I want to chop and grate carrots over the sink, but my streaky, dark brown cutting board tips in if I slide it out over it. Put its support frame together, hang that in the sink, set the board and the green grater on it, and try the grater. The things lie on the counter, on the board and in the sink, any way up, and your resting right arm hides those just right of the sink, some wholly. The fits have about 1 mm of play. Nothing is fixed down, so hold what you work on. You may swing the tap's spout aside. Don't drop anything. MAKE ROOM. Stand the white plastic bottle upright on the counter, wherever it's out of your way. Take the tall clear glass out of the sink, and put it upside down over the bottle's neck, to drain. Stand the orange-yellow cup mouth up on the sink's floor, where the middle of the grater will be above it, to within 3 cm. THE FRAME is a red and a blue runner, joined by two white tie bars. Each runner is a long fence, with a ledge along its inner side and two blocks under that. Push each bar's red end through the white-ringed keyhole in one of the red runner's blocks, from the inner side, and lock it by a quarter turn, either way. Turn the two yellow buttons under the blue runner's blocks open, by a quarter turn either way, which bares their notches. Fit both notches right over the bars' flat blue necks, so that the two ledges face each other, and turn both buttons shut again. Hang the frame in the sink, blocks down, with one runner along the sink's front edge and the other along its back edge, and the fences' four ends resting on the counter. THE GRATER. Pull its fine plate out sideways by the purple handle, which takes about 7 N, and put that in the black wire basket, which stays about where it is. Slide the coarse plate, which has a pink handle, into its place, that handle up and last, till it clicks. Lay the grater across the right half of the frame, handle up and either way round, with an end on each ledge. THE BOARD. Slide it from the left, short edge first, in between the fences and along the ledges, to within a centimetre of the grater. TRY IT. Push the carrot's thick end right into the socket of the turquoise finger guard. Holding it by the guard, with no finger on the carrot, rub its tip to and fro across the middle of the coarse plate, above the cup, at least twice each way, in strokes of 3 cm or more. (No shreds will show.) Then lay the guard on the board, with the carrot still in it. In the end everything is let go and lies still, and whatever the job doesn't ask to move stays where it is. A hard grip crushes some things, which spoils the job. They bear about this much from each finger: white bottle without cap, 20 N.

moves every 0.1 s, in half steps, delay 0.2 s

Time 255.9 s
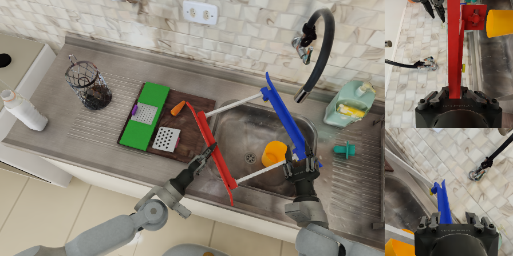C566 R581693321506518598567427509053e648646209 L519701326566488574505599512022e389690227

R486514564479520486500 L502496499
R488516558481518485500e437444626 L502496499
R492506540489510488500e451436587 L502496499
R498500535493510486500 L502496499e506508490
